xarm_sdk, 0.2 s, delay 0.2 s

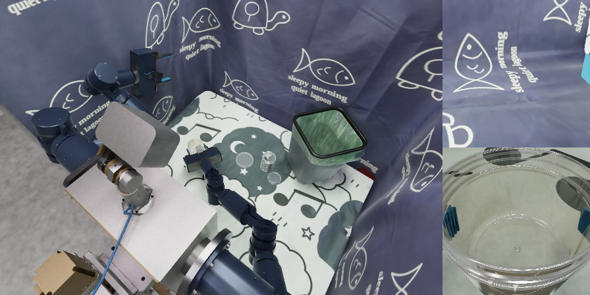R 408 250 44, 45 76 -48, 86 -50 1, 79. L 457 397 418, 94 -1 -34, -34 -2 -94, 92. Camera -55 -262 1017, 46 35 -82, 61 -79 0
right.set_servo_cartesian([407.8, 250.2, 43.7, 179.2, -61.5, 60.4])
right.set_gripper_position(733)
left.set_servo_cartesian([456.6, 397.5, 418.2, -109.7, -1.3, -89.9])
left.set_gripper_position(850)

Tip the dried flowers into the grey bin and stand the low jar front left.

right.set_servo_cartesian([407.2, 250.3, 40.0, 179.3, -61.6, 60.3])
right.set_gripper_position(677)
left.set_servo_cartesian([456.7, 397.5, 418.3, -109.6, -1.3, -89.9])
left.set_gripper_position(838)
